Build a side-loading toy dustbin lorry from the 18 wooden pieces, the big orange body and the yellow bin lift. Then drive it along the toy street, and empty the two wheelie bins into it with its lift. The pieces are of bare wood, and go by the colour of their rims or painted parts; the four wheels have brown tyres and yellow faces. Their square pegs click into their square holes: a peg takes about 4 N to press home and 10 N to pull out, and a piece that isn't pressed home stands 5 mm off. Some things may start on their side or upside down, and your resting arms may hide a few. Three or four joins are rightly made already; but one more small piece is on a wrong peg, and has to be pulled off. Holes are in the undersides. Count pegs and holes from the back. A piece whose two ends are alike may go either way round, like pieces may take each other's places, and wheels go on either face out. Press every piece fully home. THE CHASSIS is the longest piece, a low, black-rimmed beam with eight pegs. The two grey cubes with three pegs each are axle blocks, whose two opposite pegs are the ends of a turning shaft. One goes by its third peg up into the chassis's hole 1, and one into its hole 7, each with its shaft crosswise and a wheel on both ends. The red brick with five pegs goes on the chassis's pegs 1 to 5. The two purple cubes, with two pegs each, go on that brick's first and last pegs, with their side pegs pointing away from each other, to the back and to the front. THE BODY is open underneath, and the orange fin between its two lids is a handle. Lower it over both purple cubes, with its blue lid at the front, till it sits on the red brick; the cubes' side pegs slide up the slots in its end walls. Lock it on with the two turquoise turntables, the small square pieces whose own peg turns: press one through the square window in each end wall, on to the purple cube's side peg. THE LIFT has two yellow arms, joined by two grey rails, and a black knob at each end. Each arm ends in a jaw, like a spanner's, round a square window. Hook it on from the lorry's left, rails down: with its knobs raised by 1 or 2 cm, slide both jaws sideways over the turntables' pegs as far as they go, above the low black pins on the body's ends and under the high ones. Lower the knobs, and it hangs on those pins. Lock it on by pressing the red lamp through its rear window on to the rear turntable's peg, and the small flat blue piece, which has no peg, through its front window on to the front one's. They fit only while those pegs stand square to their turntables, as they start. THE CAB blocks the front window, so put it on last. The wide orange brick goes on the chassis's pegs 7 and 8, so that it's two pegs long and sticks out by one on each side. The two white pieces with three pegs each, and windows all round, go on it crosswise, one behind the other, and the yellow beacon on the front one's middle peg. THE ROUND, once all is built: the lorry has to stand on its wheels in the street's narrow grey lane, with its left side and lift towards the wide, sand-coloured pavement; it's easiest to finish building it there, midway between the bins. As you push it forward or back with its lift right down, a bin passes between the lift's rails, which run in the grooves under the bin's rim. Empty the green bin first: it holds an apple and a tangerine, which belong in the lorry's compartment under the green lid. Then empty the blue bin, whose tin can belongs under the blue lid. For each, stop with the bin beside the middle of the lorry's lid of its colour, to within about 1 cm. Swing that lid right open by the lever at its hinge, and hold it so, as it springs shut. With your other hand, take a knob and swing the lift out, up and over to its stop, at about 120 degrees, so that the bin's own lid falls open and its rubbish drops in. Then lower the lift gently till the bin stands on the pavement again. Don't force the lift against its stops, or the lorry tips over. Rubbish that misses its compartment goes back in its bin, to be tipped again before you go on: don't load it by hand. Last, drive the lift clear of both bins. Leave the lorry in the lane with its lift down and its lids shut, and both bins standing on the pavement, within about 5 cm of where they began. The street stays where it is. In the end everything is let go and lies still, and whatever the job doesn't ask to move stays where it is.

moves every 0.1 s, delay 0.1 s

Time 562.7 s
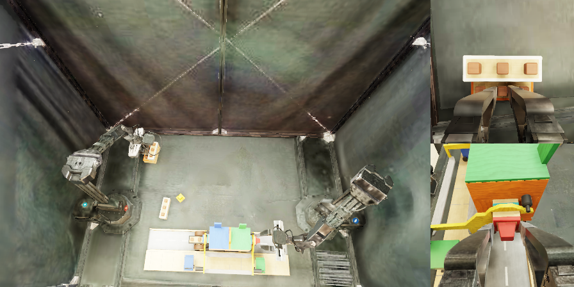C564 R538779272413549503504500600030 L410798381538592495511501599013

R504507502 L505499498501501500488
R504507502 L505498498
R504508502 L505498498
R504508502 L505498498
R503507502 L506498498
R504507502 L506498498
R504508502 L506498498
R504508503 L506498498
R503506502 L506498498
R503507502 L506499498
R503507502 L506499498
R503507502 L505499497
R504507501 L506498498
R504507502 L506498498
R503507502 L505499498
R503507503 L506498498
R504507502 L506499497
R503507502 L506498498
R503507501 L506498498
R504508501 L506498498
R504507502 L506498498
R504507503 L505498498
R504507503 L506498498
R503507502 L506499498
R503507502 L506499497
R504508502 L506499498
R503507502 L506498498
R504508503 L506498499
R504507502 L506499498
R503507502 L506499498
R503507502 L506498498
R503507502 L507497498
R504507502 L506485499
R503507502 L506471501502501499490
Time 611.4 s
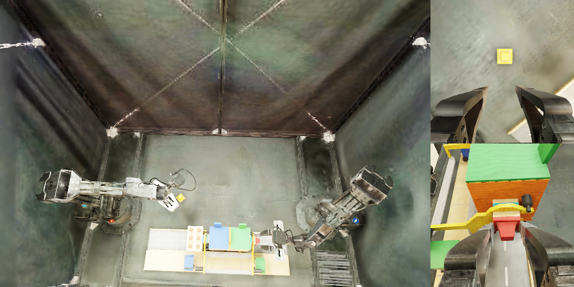C564 R538779272413549503504500600030 L445786316514598513430501571040

R501503501 L505507504
R502502502 L505507504
R502502501 L505507504
R501503502 L505506505
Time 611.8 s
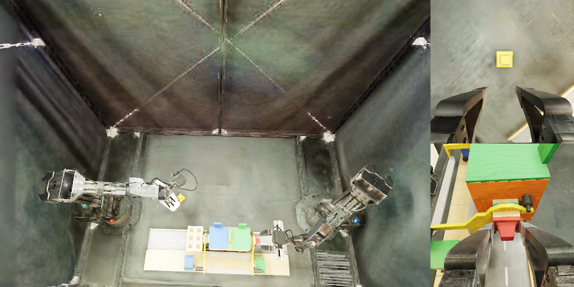C564 R538779272413549503504500600030 L447789317514598513429501571040

R502503502 L504504503
R501502502 L502502502
R501502502 L502500501
R502503502
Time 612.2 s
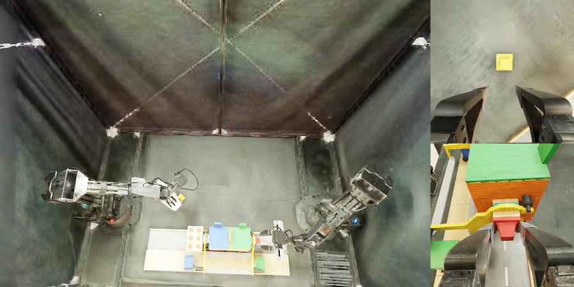C564 R538779272413549503504500600030 L447790318514598513429501571040

R502503502
R502503501
R502503502
R502503501
R501502501
R501503502
R502503502
R502503502
R501502501
R502503502
R502503502
R501503502
R501503503
R501503502
R501502501
R501503502
R502504502
R501503502
R502503502
R502503502
R501502501
R501502502
R501503502 L511503506500500499492
R502503502 L520507511500500499492
R502503502 L518504509500500499495
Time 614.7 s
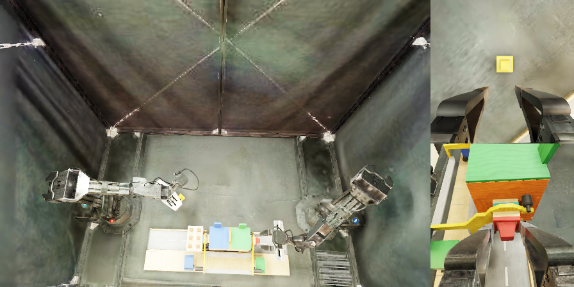C564 R538779272413549503504500600030 L450792320514598513430501571033

R501503502 L516507507501500499495
R502503502 L514511506
R502503501 L512512505
R501502501 L508511504
